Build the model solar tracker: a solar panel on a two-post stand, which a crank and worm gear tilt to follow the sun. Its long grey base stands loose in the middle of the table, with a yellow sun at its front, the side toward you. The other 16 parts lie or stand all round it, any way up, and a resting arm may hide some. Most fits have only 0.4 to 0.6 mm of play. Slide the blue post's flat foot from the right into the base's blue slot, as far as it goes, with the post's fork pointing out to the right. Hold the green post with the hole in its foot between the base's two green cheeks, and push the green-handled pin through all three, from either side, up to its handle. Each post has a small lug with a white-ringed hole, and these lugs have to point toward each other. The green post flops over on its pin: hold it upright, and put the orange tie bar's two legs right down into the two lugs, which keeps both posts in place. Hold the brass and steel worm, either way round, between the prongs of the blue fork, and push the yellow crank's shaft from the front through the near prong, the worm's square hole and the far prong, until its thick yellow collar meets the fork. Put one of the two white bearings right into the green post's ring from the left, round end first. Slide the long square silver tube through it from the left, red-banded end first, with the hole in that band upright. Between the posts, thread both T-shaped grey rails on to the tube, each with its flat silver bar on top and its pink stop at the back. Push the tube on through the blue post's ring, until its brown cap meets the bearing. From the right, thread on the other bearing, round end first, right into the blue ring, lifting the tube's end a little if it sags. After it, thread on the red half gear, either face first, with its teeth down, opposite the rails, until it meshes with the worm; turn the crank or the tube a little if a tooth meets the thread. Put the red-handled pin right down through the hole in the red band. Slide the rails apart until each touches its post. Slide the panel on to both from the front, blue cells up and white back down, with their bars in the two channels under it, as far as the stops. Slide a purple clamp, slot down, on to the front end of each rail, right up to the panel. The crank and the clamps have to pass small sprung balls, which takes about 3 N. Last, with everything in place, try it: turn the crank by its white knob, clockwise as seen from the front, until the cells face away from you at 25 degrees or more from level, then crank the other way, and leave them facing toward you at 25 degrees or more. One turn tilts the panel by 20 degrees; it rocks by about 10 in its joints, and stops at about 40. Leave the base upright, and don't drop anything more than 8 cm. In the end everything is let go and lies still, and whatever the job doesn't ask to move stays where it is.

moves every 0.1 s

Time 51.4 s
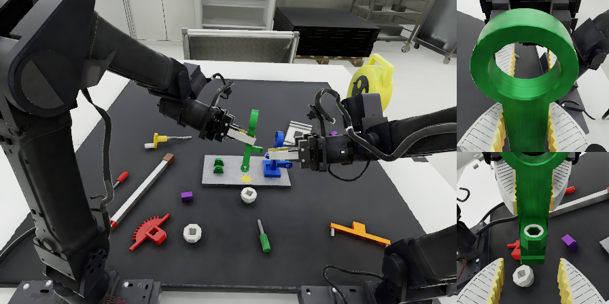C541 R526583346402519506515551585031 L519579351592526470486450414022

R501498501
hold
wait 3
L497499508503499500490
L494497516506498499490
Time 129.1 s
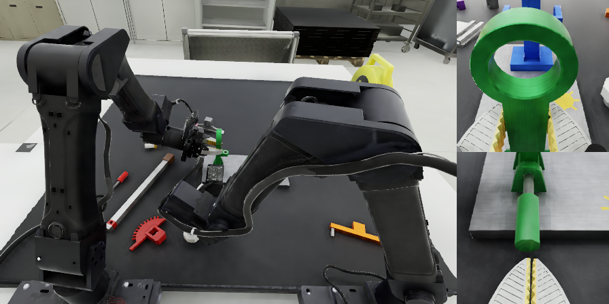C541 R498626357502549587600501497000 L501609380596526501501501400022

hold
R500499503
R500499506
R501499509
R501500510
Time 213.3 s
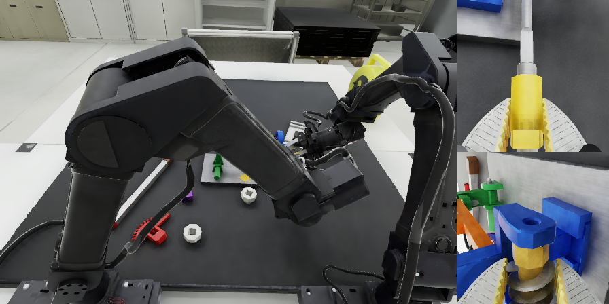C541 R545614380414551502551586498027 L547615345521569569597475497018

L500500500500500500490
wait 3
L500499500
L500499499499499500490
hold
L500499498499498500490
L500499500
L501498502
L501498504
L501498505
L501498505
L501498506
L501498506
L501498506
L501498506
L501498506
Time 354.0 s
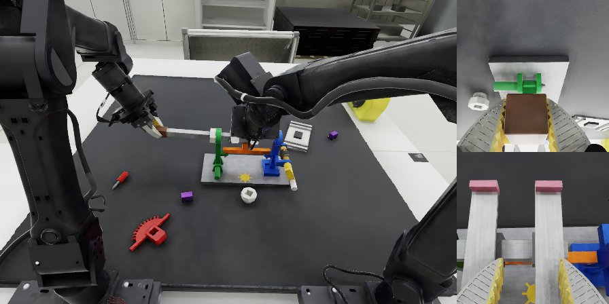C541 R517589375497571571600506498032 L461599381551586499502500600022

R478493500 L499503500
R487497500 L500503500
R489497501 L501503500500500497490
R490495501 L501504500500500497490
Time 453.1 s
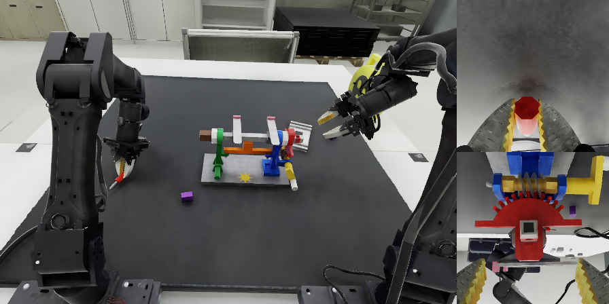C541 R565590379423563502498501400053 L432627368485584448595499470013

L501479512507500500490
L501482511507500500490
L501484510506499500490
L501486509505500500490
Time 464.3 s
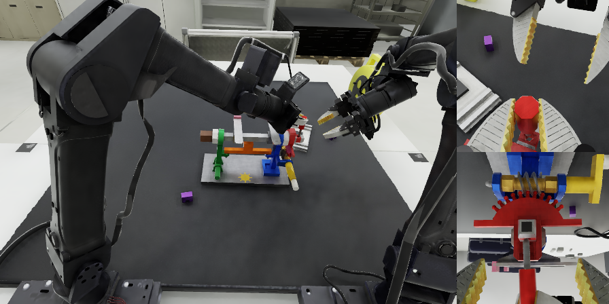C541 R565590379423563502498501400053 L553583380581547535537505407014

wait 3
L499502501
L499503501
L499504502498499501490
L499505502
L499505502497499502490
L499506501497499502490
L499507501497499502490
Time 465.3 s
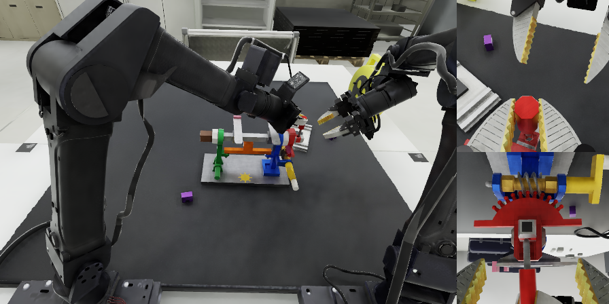C541 R565590379423563502498501400053 L553584380581547535537504407014

L499508502496498502490
L499507502497498502490
L499507502497498502490
L499508502497498502490
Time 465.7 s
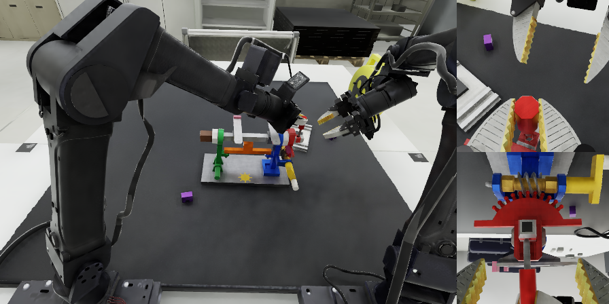C541 R565590379423563502498501400053 L553584380581548534537504407014

L499507503497498502490
L499507503497498502490
L499507502498498501490
L499507501
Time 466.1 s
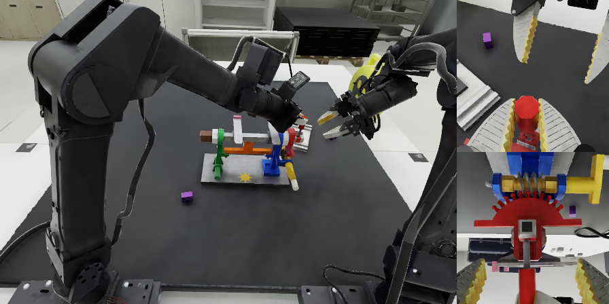C541 R565590379423563502498501400053 L553584380580549534537503407014

L499507501
L498500501500499500490
L498492501501499499490
L498490500
L498488500
L498491499
L499494499501500499490
L499496499
L499498499500500500490
L499498500
L499497500
L499497500
L499497499
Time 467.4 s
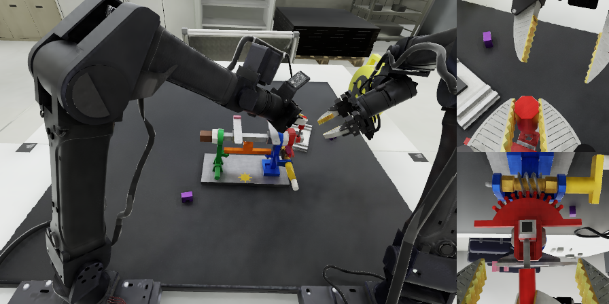C541 R565590379423563502498501400053 L553584380580549534537503407014

L499497500
L499497500
L500494501
L500494500
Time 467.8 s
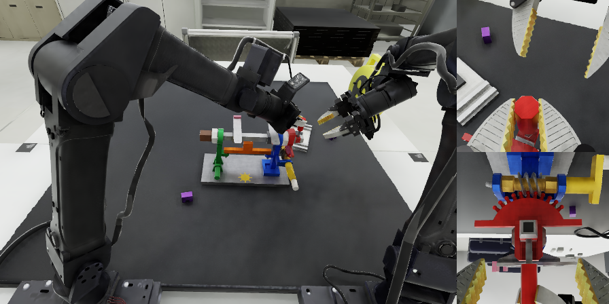C541 R565590379423563502498501400053 L552585380580550533537503407013

L500494500
L500494500
L500494500
L500494500
L500495500
L500495500
L500496500
L500496500
L500496500
L500496500
L500496500
L499497500
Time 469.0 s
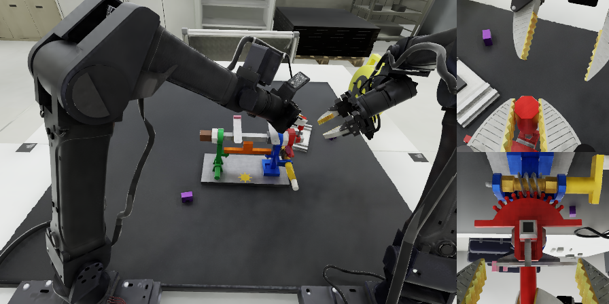C541 R565590379423563502498501400053 L553584380580550534537503407013

L499498500
L500499499
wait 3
L499502500
L499503500499500501490
L499505500
L499507499498500502490
L500509500
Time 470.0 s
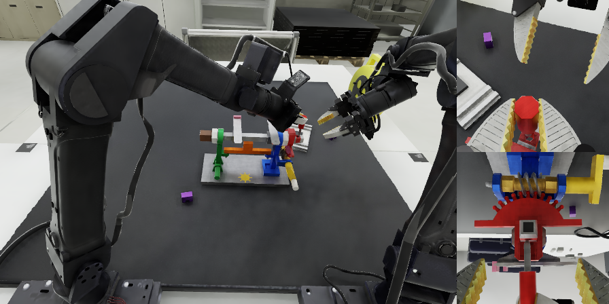C541 R565590379423563502498501400053 L553583380580549534537503407013

L500510500
L500510500
L500511500
L500511500
L500511500
L500511500
L500510501
L501510501
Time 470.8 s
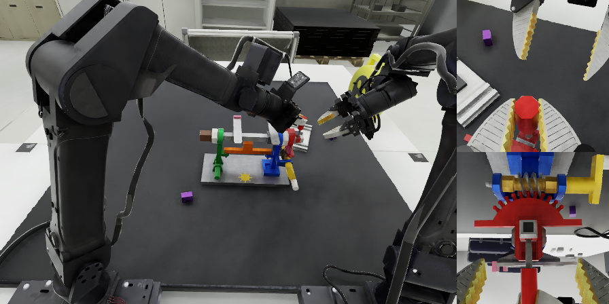C541 R565590379423563502498501400053 L552584380580550534537503407013

L501509501
L501509501
L501507501
L500504501
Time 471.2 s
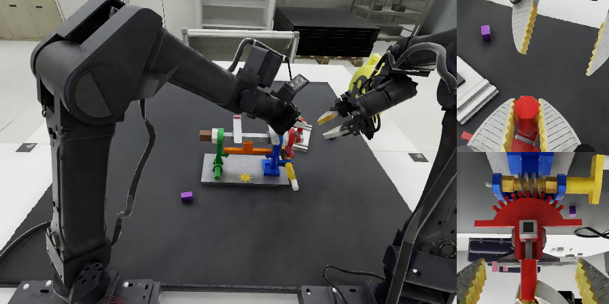C541 R565590379423563502498501400053 L552586380579551533537502407014

hold
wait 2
L500504500499500501490
L499507500
L498509500
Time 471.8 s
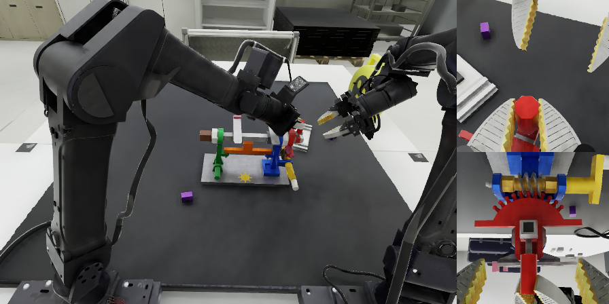C541 R565590379423563502498501400053 L553587380579551533537502407014

L498509500
L498510500
L498510500
L498509500
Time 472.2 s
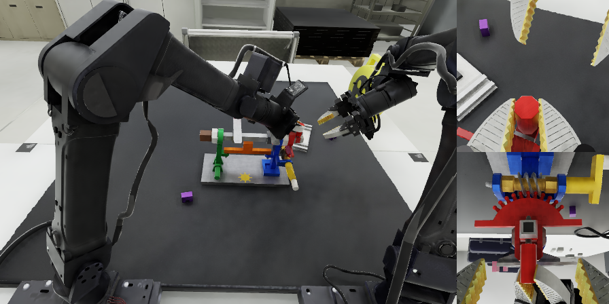C541 R565590379423563502498501400053 L553589380579551533537502407014

L498506500
L499504500
L499503500
L499502500
L498502500
L498501500
L499501500
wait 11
L499501500500500500519
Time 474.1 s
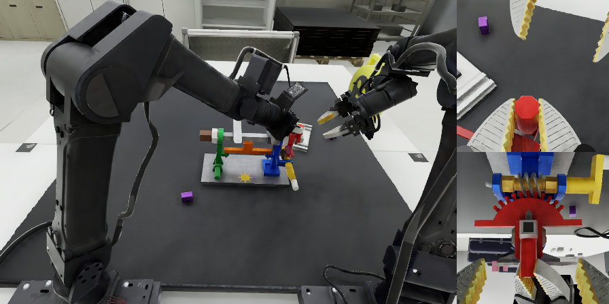C541 R565590379423563502498501400053 L553590380579552533537502407015

L499501500500500500519
L499498500500500500515
L501492500
L498488499
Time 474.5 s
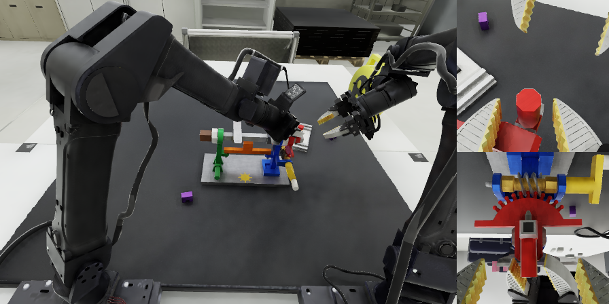C541 R565590379423563502498501400053 L552592380578553533538501407032

L496485498
L493479496
L491472494
L492471497500498499500
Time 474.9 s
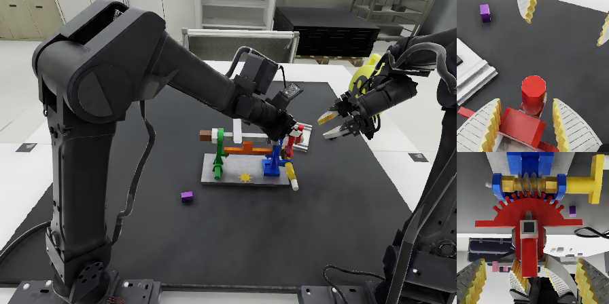C541 R565590379423563502498501400053 L549591379577555532539500408032

L494472501497496499500
L495475505493491500494
L496474510490487501494
L497471513490483501485
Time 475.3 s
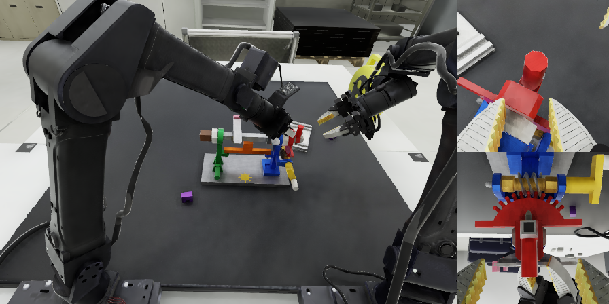C541 R565590379423563502498501400053 L545591378570565530545492411023

L498470516491480501488
L496475515490479502486
L495479513489478503491
L494482511490477504492
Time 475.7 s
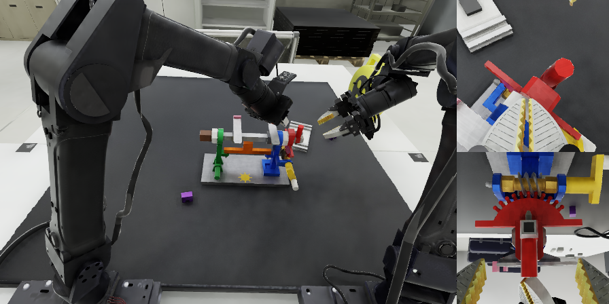C541 R565590379423563502498501400053 L542587380561572532560484422002

L494486510490477505500
L492488508491477505500
L493487507492477505500
L490487504493476506500
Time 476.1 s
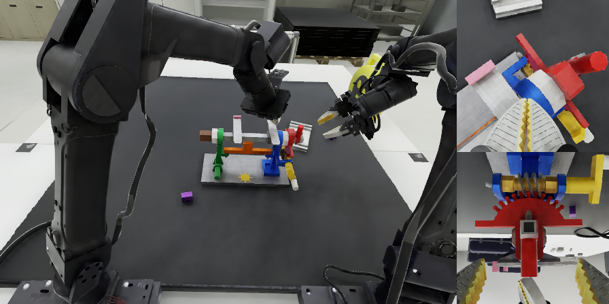C541 R565590379422563502498501400053 L536587381544584533579481442000

L489486504494475506500
L488486503495475506500
L486487503496475507500
L485488502498475507500
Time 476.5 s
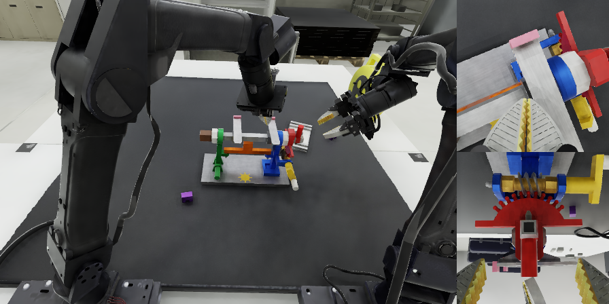C541 R565590379422563502498501400053 L529586380526591531592486464000

L483489501499474508500
L482491500500474508500
L481493500502475509500
L484500502503479507500
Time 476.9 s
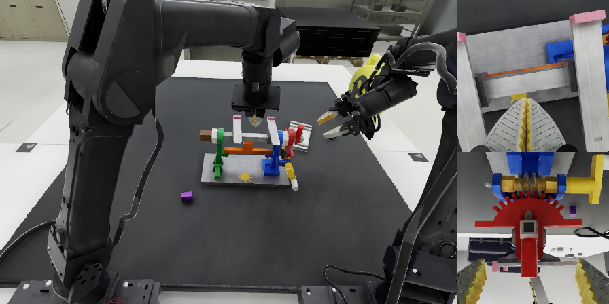C541 R565590379422563502498501400053 L521587378508595531599496487000

L489505503504483505500
L493506502504488504500
L495510501503492503500
L499511503503495503500
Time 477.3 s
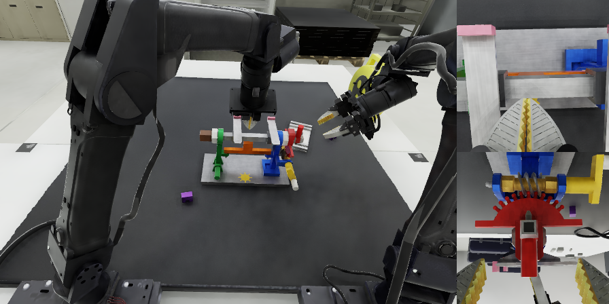C541 R565590379422563502498501400053 L518589378501595532600500498000

L501510503503497502500
L501507503502498502500
L501507503
L502507504
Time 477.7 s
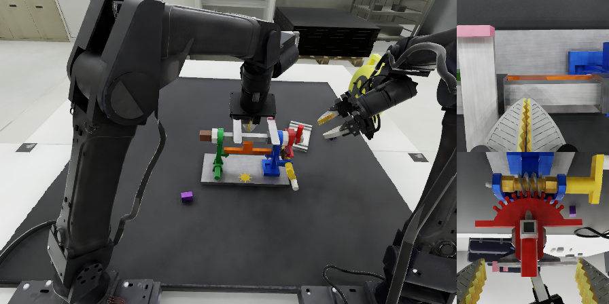C541 R565590379422563502498501400053 L518592379500595532600500499000

L502506503
L502506502
L502505503
L502504503
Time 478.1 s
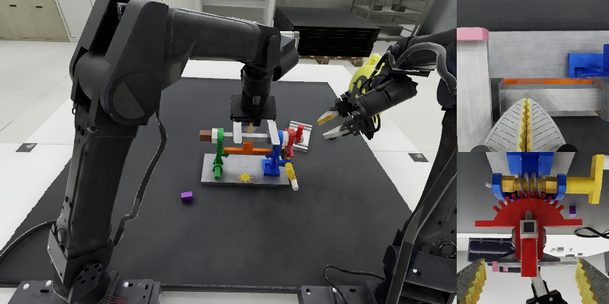C541 R565590379422563502498501400053 L519594380500595533600500499000

L501503502
L501501502
L501500502
L501500502
L501500502
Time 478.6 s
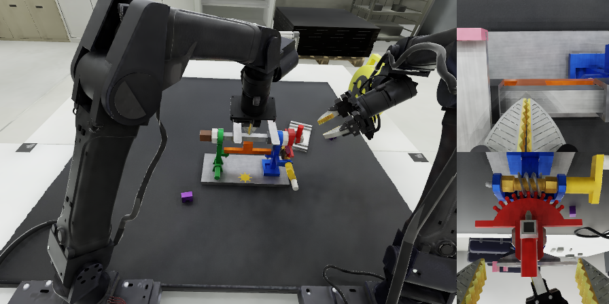C541 R565590379422563502498501400053 L519594380499595533600501499000

hold
hold
hold
hold
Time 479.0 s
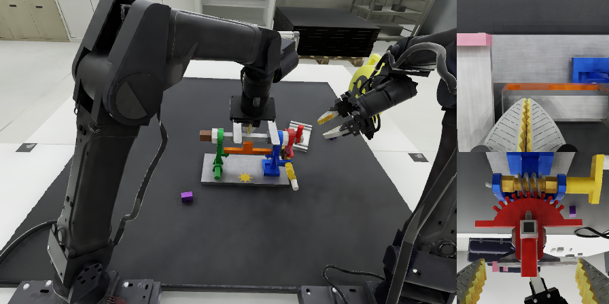C541 R565590379422563502498501400053 L518595380498594534600502500000

hold
hold
hold
L501499500501500499514
L502499500501500499509
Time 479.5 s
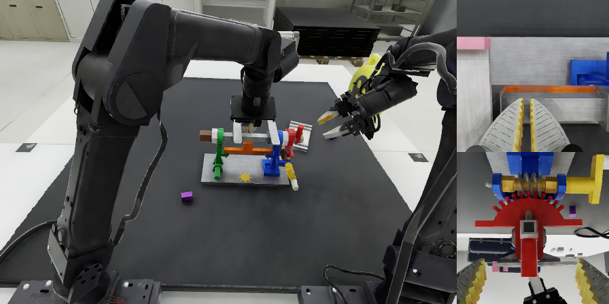C541 R565590379422563502498501400053 L519594381499594535600501501007

L500500498500500500505
L499500498
L498500498
L498500499
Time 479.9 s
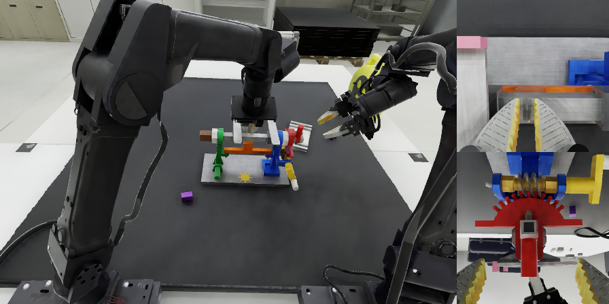C541 R565590379422563502498501400053 L519594381499594535600501500009

L498500499
L499499499500500500509
L499499499500500500509
L499499500500500500505
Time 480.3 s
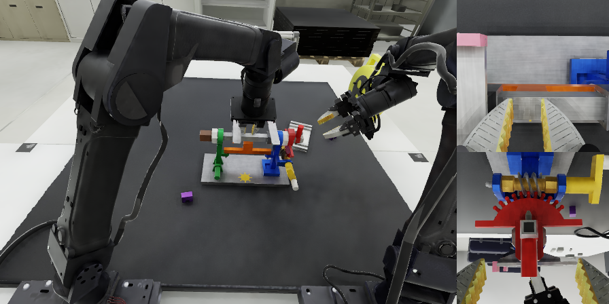C541 R565590379422563502498501400053 L519595380498594534600501500017

hold
L500498500
hold
L500498500500500500509
L500498500500500500509
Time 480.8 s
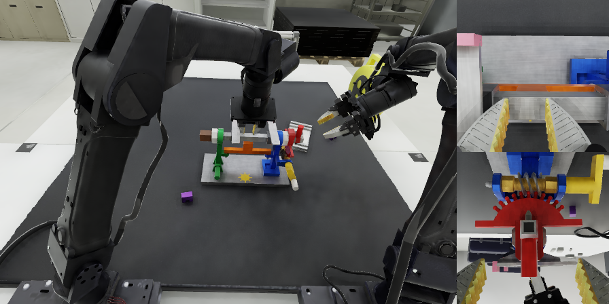C541 R565590379422563502498501400053 L519595380498594534600501500022

L500498500500500499505
L500498501
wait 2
L500498499500501500509
L501498499500501500509
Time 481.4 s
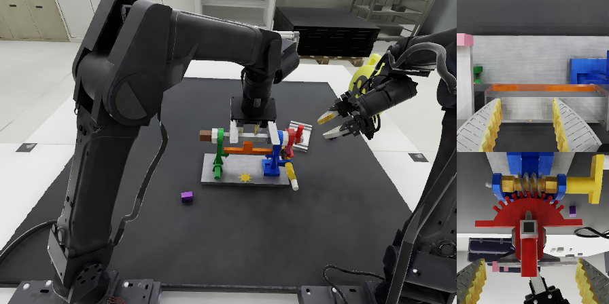C541 R565590379422563502498501400053 L519595380498594534600501500033

hold
L501498501
L501498501
hold
L501498500
L501498500
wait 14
L500500501500500499511
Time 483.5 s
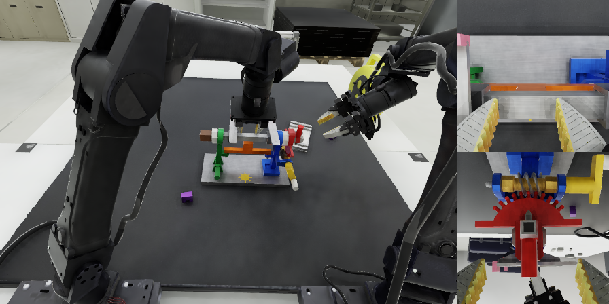C541 R565590379422563502498501400053 L519595380499594534600501500038

L500500501500500499511
L500500500500500500505
hold
hold
hold
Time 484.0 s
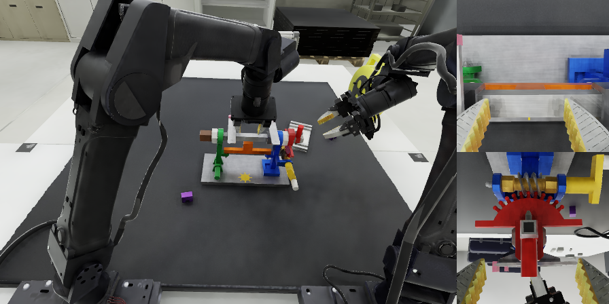C541 R565590379422563502498501400053 L519594380499594534600501500046

L499501500500499500511
L499501500500500500511
L499501500500500500505
hold
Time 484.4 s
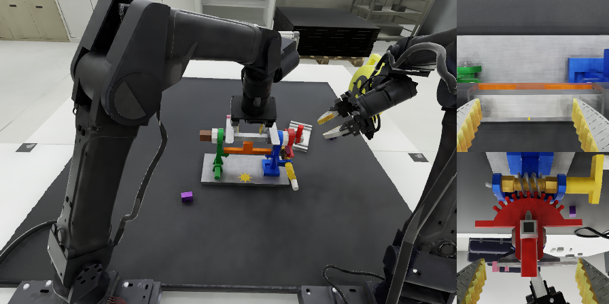C541 R565590379422563502498501400053 L519594380499594534600501500056

hold
hold
L500501499500500501511
L500501499500500501511
L499501500500500501505
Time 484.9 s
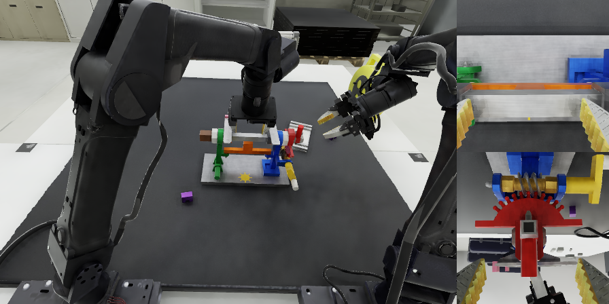C541 R565590379422563502498501400053 L519594380499594534600501500067

hold
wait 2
L499501500500499500507
L499501500500499500507
hold
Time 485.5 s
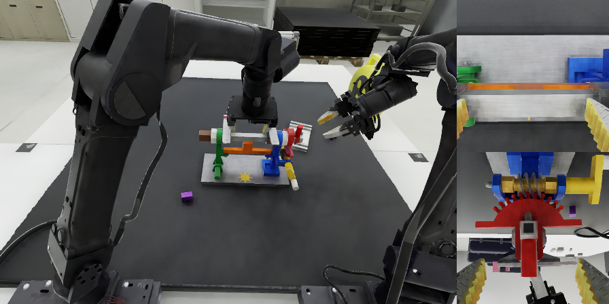C541 R565590379422563502498501400053 L519594380499594534600501500073

hold
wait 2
L499501500500500501506
L499501500500500501506
hold
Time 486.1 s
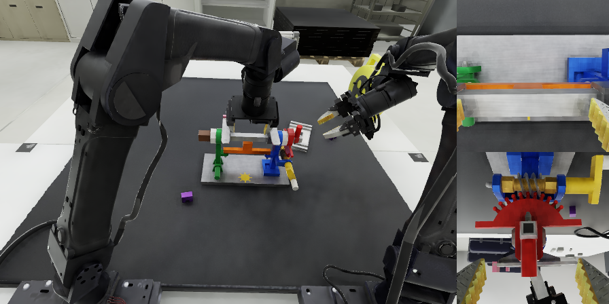C541 R565590379422563502498501400053 L519594380499594534600501500078

hold
hold
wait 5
R502501501502497497500 L500498499500500500486
R503503502504494494500 L500494499501500499486
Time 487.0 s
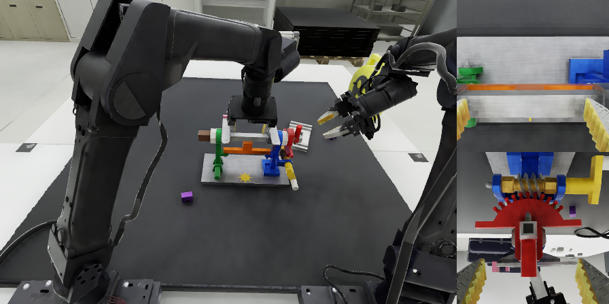C541 R565590379423563502498501400053 L519594380499594535600501500071

R503507504507489490500 L501488496500500499493
R504511506510485487500 L502482494
R502515506511482484516 L504471493501500497500
R501517507512480483516 L508461493503500495500
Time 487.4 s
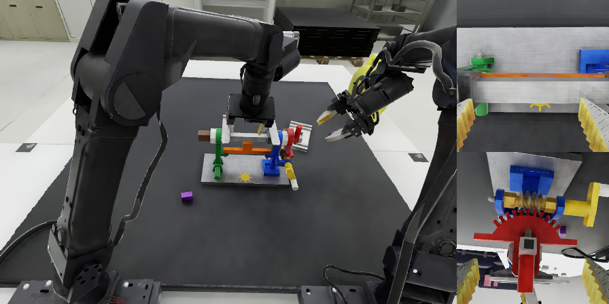C541 R566592380429570499508507401061 L517593378495594532600505500065

R502517509512480482522 L509457491503500494500
R503517512513480481515 L509455492504500494500
R503517514513480481511 L508466496504499494500
R503517515513480481505 L508478499503499494500
